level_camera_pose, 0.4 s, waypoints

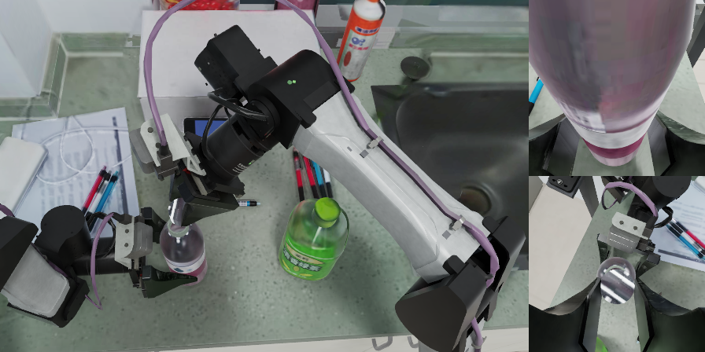R -69 549 244, -72 58 -39, -48 -1 88, 33. L -72 743 239, 99 8 11, 11 1 -99, 63. Camera 805, 6 88 47, 100 -7 0
R483637311428558461452499588033 L482686310599508511511501401063

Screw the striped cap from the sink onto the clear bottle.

R482640310430558459450500586000 L482686310599508511511500401022
